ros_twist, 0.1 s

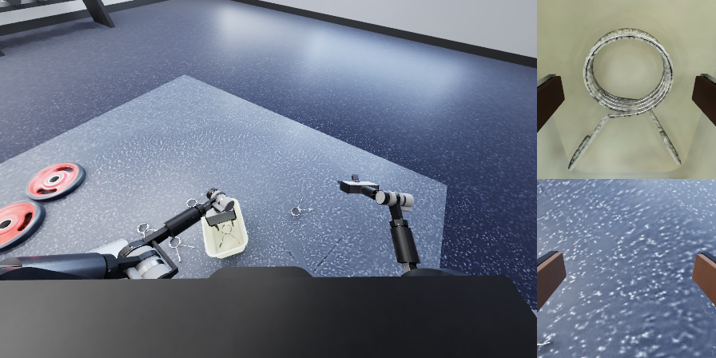R 690 -456 233, 72 2 -69, 1 -100 -2, 74. L 515 200 44, -12 -5 -99, 31 -95 1, 74. Base. Camera 136 -1 1028, 58 -3 -81, -1 -100 3

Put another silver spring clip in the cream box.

right_twist: {linear: {x: 0.000, y: 0.000, z: 0.000}, angular: {x: 0.00, y: 0.00, z: 0.00}}
right_gripper: {position: 0.074}
left_twist: {linear: {x: -0.005, y: -0.002, z: 0.198}, angular: {x: 0.02, y: 0.03, z: -0.01}}
left_gripper: {position: 0.074}
cmd_vel: {linear: {x: 0.000, y: 0.000}, angular: {z: 0.00}}
